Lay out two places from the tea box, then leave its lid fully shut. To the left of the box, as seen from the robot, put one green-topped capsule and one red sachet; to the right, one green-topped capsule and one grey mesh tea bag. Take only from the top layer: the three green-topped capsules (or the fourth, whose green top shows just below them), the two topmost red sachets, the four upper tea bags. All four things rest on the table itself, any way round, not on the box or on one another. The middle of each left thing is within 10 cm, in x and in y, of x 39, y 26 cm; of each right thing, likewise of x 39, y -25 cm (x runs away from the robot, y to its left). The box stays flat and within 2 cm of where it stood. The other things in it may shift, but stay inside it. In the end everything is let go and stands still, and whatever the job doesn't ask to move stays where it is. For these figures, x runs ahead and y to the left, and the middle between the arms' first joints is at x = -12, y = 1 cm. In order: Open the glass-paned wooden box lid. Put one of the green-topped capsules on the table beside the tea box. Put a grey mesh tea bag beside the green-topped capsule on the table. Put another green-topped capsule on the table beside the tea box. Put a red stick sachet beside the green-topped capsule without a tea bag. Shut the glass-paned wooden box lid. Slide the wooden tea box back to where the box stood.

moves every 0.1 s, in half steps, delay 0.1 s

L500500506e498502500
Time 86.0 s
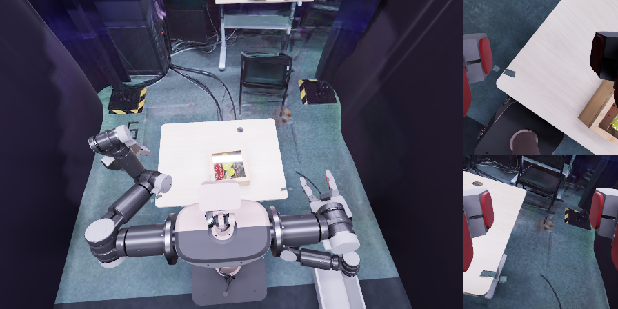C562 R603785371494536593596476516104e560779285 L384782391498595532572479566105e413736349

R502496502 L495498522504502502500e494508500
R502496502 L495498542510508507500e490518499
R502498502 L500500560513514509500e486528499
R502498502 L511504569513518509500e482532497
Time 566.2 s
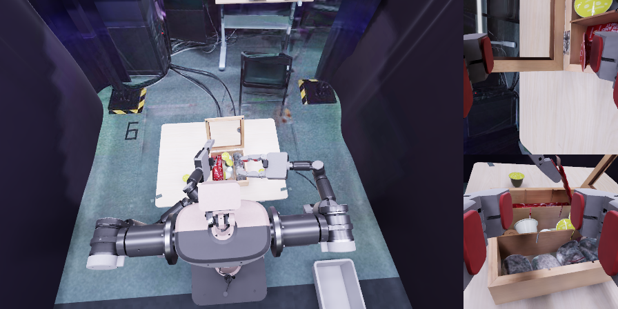C562 R515826405409538518516490598068e610780328 L472824430519559578505579439106e418785306

hold
hold
hold
hold
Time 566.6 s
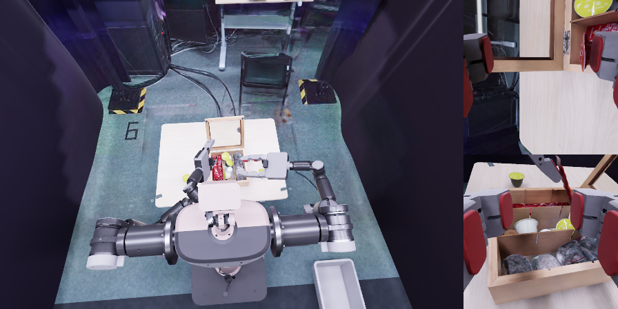C562 R515826405409538518516490598069e610780328 L472824430519559578505579439106e418785306

hold
hold
hold
hold
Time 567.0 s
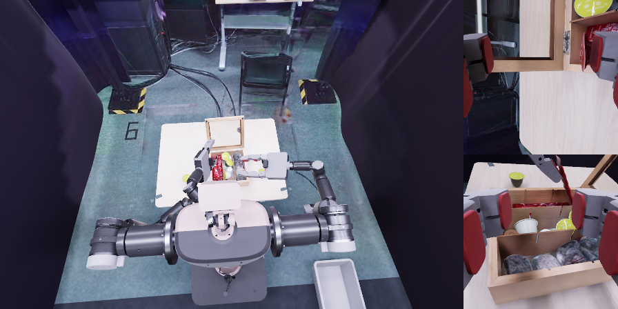C562 R515826405409538518516490598070e610780328 L472824430519559578505579439106e418785306

hold
hold
hold
hold
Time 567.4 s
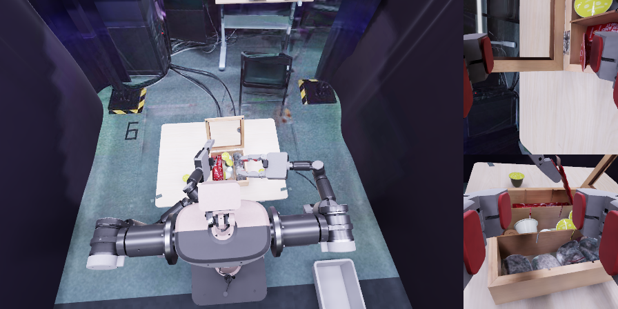C562 R515826405409538518516490598070e610780328 L472824430519559578505579439106e418785306

hold
hold
hold
hold
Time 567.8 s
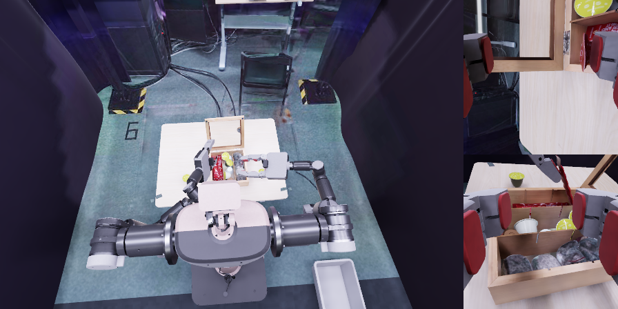C562 R515826405409538518516490598068e610780328 L472824430519559578505579439106e418785306

hold
hold
hold
hold
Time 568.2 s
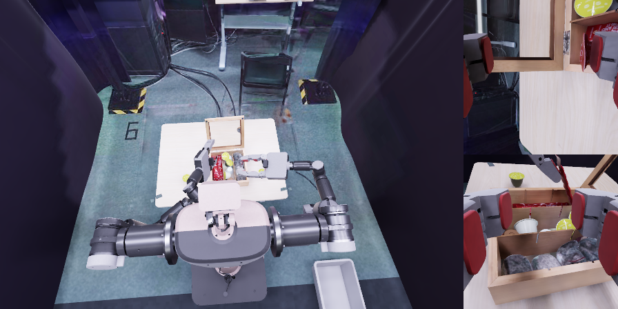C562 R515826405409538518516490598068e610780328 L472824430519559578505579439106e418785306

hold
hold
hold
hold
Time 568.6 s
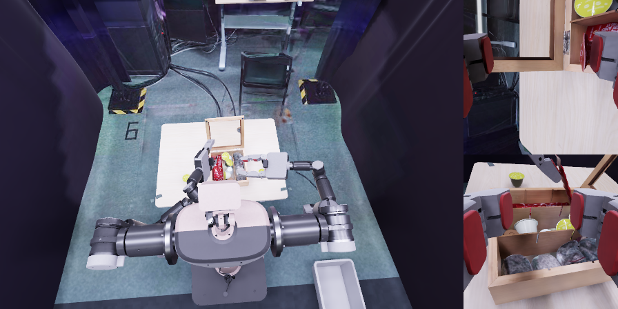C562 R515826405409538518516490598069e610780328 L472824430519559578505579439106e418785306

hold
hold
hold
hold
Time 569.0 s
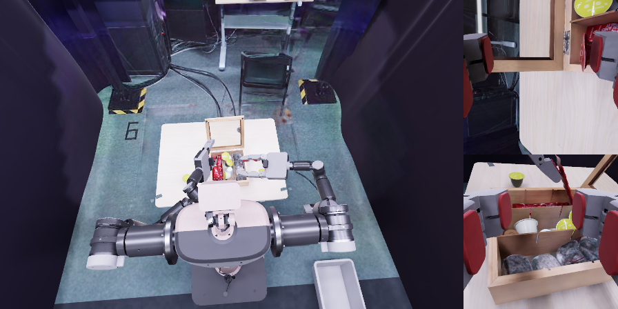C562 R515826405409538518516490598070e610780328 L472824430519559578505579439106e418785306

hold
hold
hold
hold
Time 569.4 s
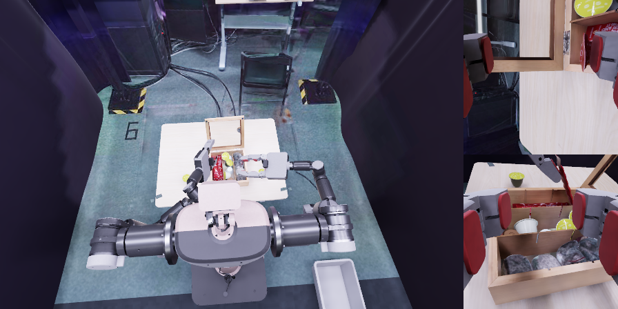C562 R515826405409538518516490598070e610780328 L472824430519559578505579439106e418785306

hold
hold
hold
hold
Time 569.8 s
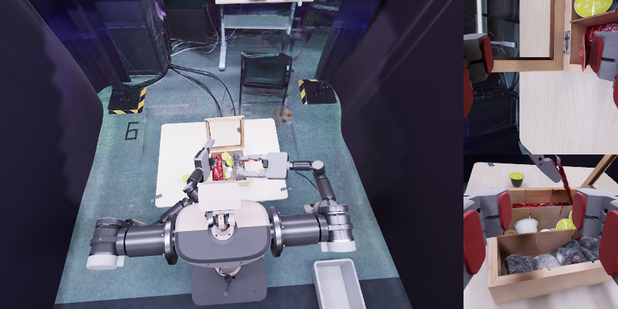C562 R515826405409538518516490598069e610780328 L472824430519559578505579439106e418785306

hold
hold
hold
hold
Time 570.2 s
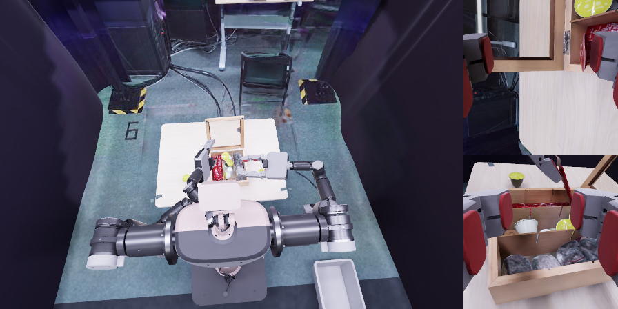C562 R515826405409538518516490598069e610780328 L472824430519559578505579439106e418785306

hold
hold
hold
hold
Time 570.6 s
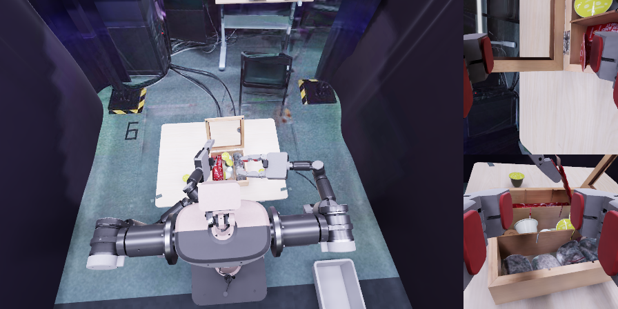C562 R515826405409538518516490598069e610780328 L472824430519559578505579439106e418785306

hold
hold
hold
hold
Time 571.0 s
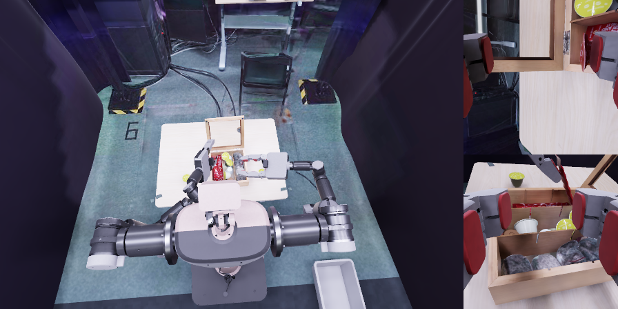C562 R515826405409538518516490598071e610780328 L472824430519559578505579439106e418785306

hold
hold
hold
hold
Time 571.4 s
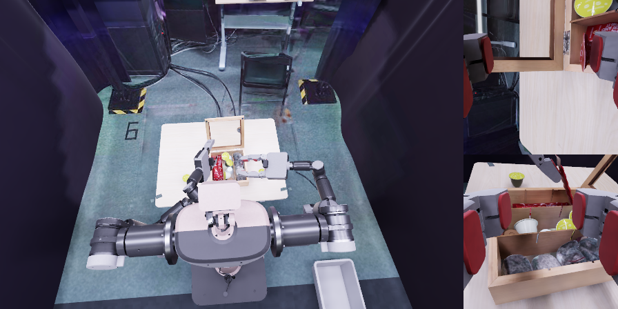C562 R515826405409538518516490598069e610780328 L472824430519559578505579439106e418785306

hold
hold
hold
hold
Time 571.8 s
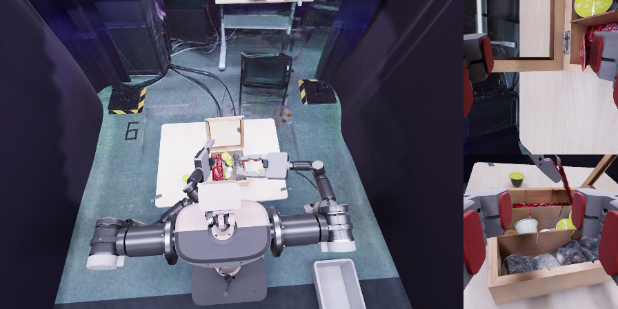C562 R515826405409538518516490598068e610780328 L472824430519559578505579439106e418785306

hold
hold
hold
hold
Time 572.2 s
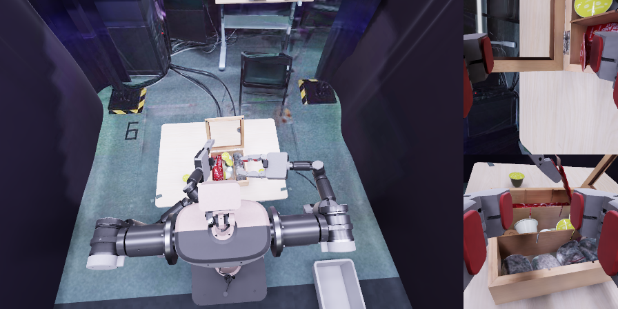C562 R515826405409538518516490598069e610780328 L472824430519559578505579439106e418785306

hold
hold
hold
hold
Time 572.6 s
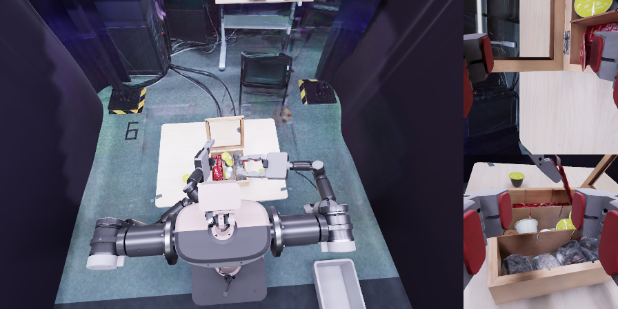C562 R515826405409538518516490598071e610780328 L472824430519559578505579439106e418785306

hold
hold
hold
hold
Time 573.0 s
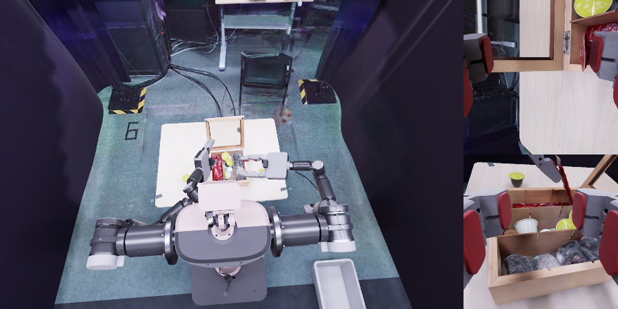C562 R515826405409538518516490598070e610780328 L472824430519559578505579439106e418785306

hold
hold
hold
hold
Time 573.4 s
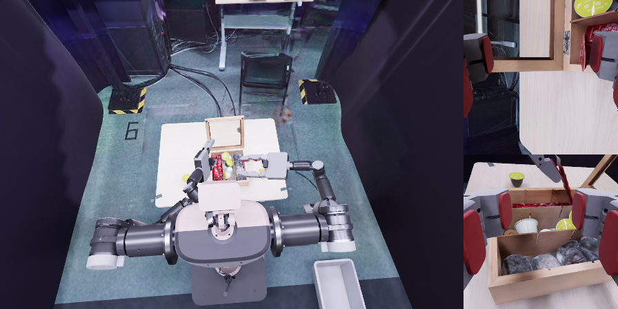C562 R515826405409538518516490598068e610780328 L472824430519559578505579439106e418785306

hold
hold
hold
hold
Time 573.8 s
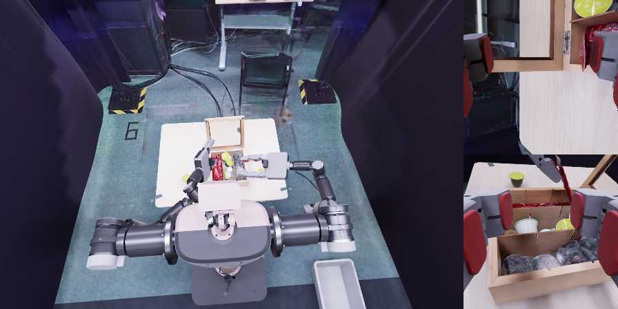C562 R515826405409538518516490598069e610780328 L472824430519559578505579439106e418785306

hold
hold
hold
hold
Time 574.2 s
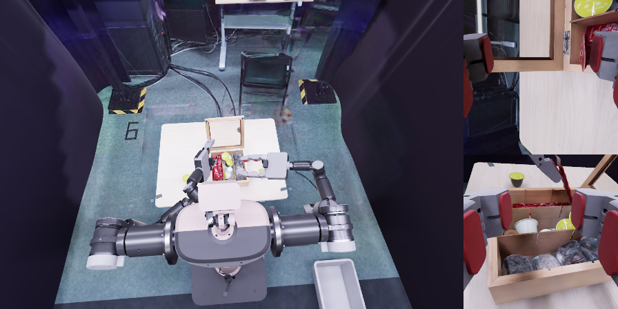C562 R515826405409538518516490598070e610780328 L472824430519559578505579439106e418785306

hold
hold
hold
hold
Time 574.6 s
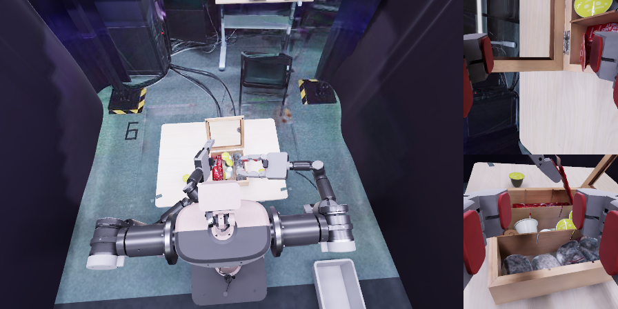C562 R515826405409538518516490598070e610780328 L472824430519559578505579439106e418785306

hold
hold
hold
hold
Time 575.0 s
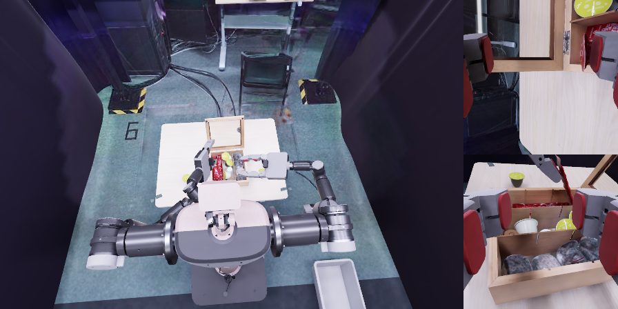C562 R515826405409538518516490598069e610780328 L472824430519559578505579439106e418785306

hold
hold
hold
hold
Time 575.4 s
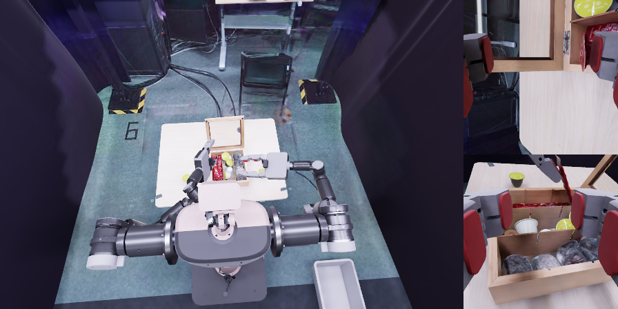C562 R515826405409538518516490598068e610780328 L472824430519559578505579439106e418785306

hold
hold
hold
hold
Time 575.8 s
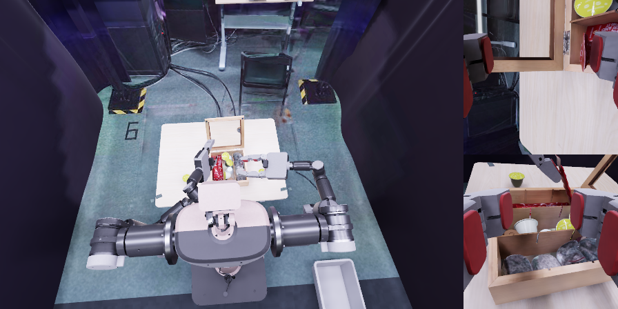C562 R515826405409538518516490598069e610780328 L472824430519559578505579439106e418785306

hold
hold
hold
hold
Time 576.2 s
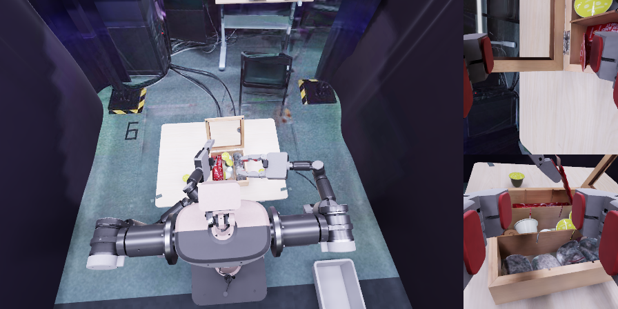C562 R515826405409538518516490598070e610780328 L472824430519559578505579439106e418785306

hold
hold
hold
hold
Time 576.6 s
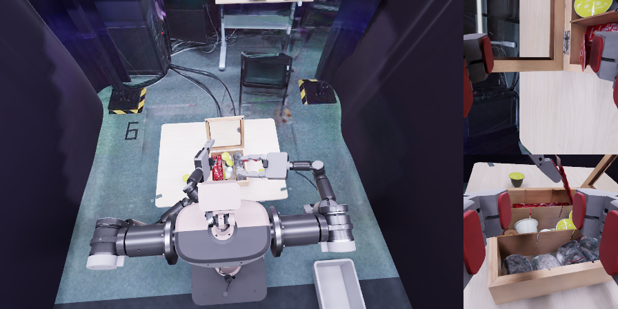C562 R515826405409538518516490598070e610780328 L472824430519559578505579439106e418785306

hold
hold
hold
hold
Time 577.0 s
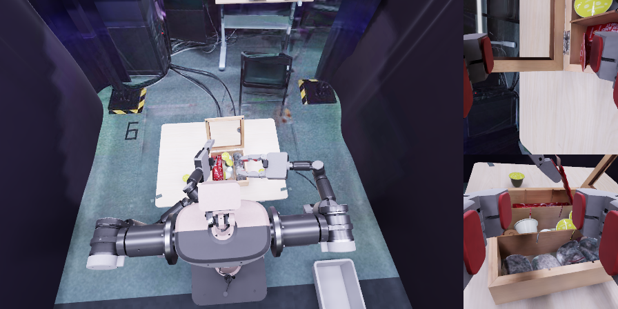C562 R515826405409538518516490598069e610780328 L472824430519559578505579439106e418785306

hold
hold
hold
hold
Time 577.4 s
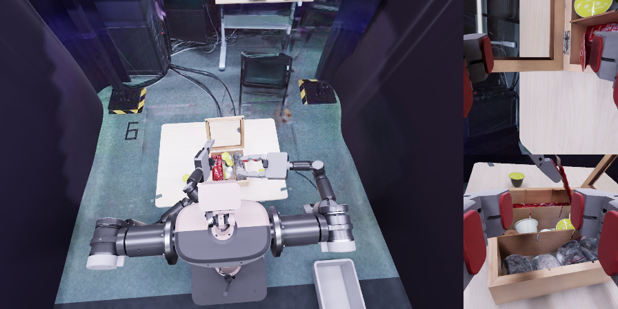C562 R515826405409538518515490598069e610780328 L472824430519559578505579439106e418785306

hold
hold
hold
hold
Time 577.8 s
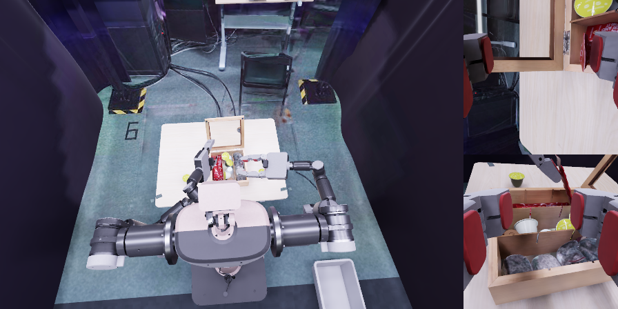C562 R515826405409538518515490598071e610780328 L472824430519559578505579439106e418785306

hold
hold
hold
hold
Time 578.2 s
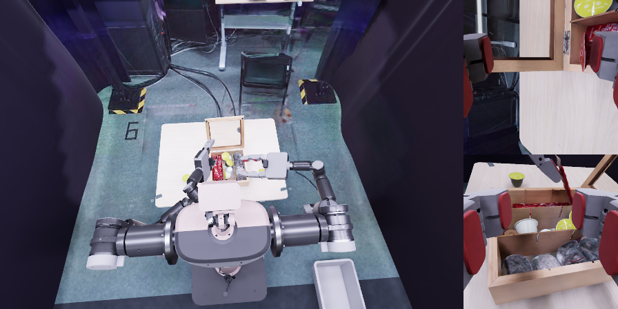C562 R515826405409538518515490598070e610780328 L472824430519559578505579439106e418785306

hold
hold
hold
hold
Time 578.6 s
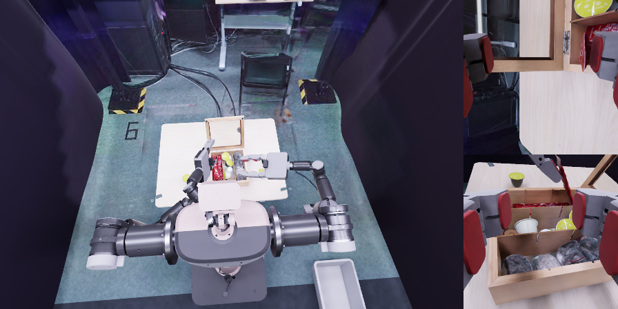C562 R515826405409538518515490598070e610780328 L472824430519559578505579439106e418785306

hold
hold
hold
hold
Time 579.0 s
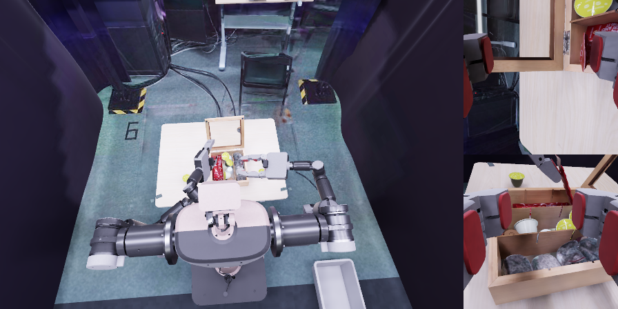C562 R515826405409538518515490598069e610780328 L472824430519559578505579439106e418785306

hold
hold
hold
hold
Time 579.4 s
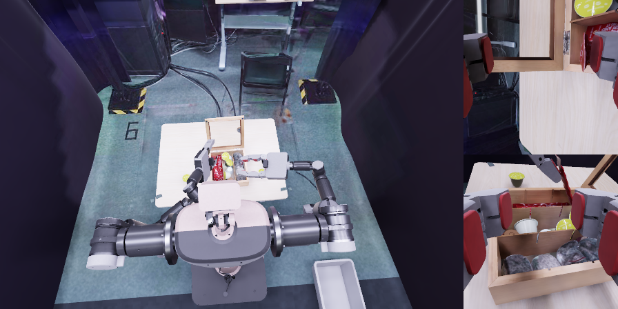C562 R515826405409538518515490598067e610780328 L472824430519559578505579439106e418785306

hold
hold
hold
hold
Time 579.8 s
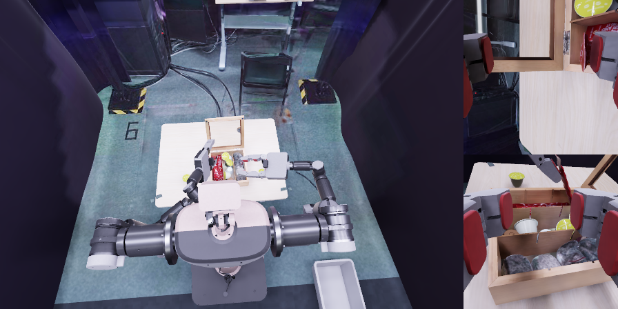C562 R515826405409538518515490598069e610780328 L472824430519559578505579439106e418785306

hold
hold
hold
hold
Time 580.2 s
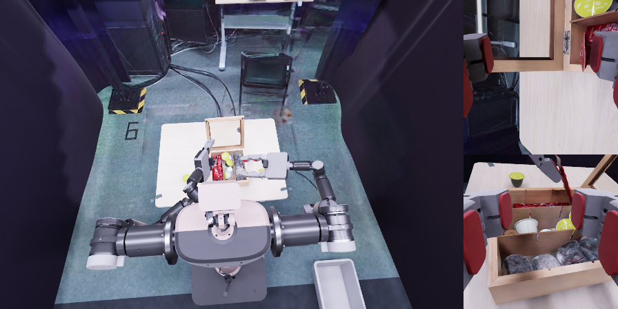C562 R515826405409538518515490598070e610780328 L472824430519559578505579439106e418785306

hold
hold
hold
hold
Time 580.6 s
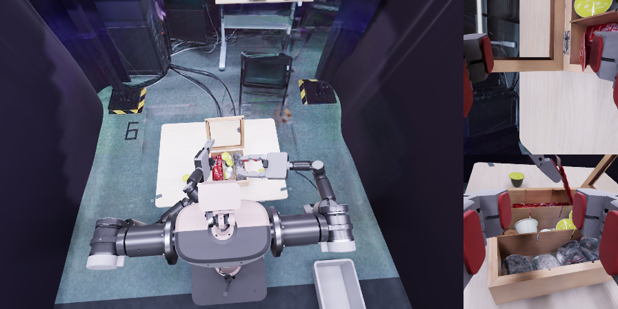C562 R515826405409538518515490598070e610780328 L472824430519559578505579439106e418785306

hold
hold
hold
hold
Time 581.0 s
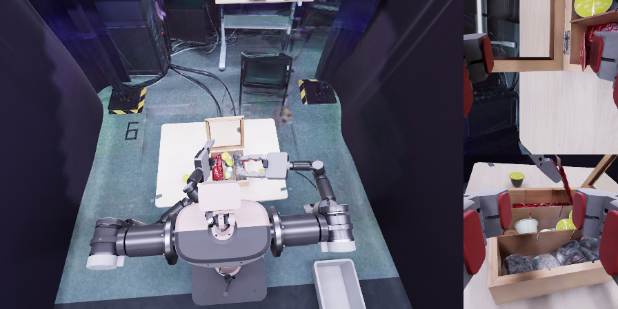C562 R515826405409538518515490598069e610780328 L472824430519559578505579439106e418785306

hold
hold
hold
hold
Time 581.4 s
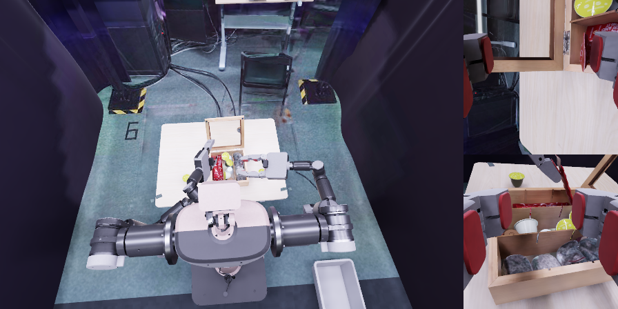C562 R515826405409538518515490598068e610780328 L472824430519559578505579439106e418785306

hold
hold
hold
hold
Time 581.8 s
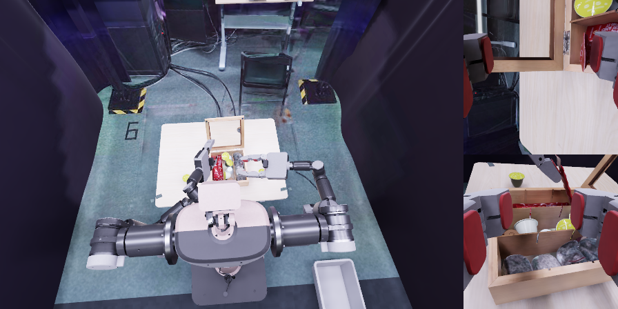C562 R515826405409538518515490598068e610780328 L472824430519559578505579439106e418785306

hold
hold
hold
hold
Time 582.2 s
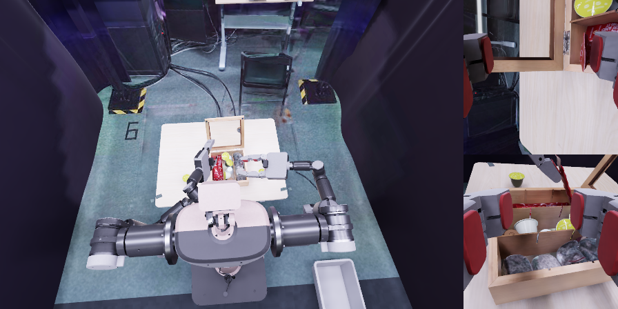C562 R515826405409538518515490598069e610780328 L472824430519559578505579439106e418785306

hold
hold
hold
hold
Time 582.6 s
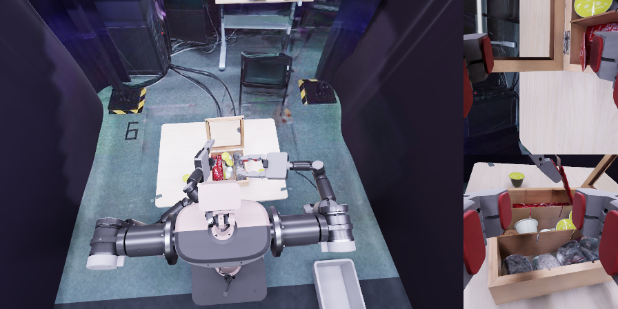C562 R515826405409538518515490598071e610780328 L472824430519559578505579439106e418785306

hold
hold
hold
hold
